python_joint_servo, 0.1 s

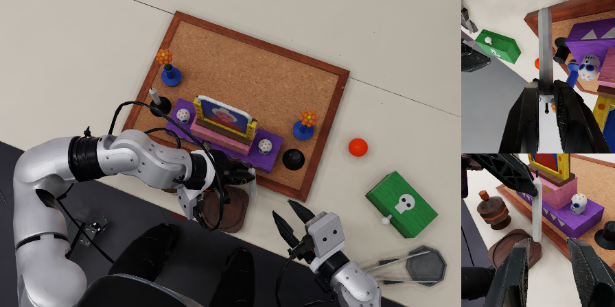R joints 4 -71 2 -30 65 18 30, 241 -108 126, 48 81 -34, 81 -56 -18, 31. L joints -64 50 -49 -18 55 -40 -38, 276 -25 130, 33 -66 -67, 53 72 -45, 11. Camera 147 -46 849, 21 8 -97, 37 -93 0
right.servo_j([0.074, -1.237, 0.035, -0.531, 1.134, 0.314, 0.524])
right.gripper.move(0.031)
left.servo_j([-1.111, 0.864, -0.863, -0.307, 0.958, -0.700, -0.663])
left.gripper.move(0.011)

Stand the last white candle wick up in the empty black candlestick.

left.servo_j([-1.163, 0.815, -0.889, -0.303, 0.974, -0.708, -0.705])
left.gripper.move(0.007)
